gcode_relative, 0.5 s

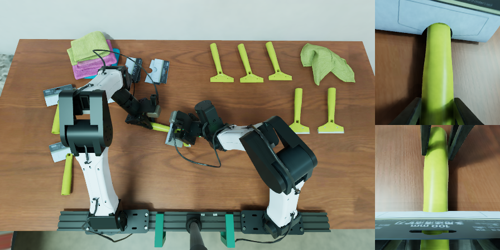R 324 77 21, 18 79 -58, 97 -23 -2, 52. L 344 166 26, -34 -54 -77, -94 21 26, 27. Camera 64 34 794, 34 -1 -94, 0 -100 1

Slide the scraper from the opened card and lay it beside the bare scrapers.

T1 G91 G1 X-0.4 Y0.0 Z0.2 A0.0 B0.0 C0.0 S0.0
T2 G91 G1 X0.2 Y-0.3 Z0.0 A-0.2 B0.2 C-0.1 S0.0
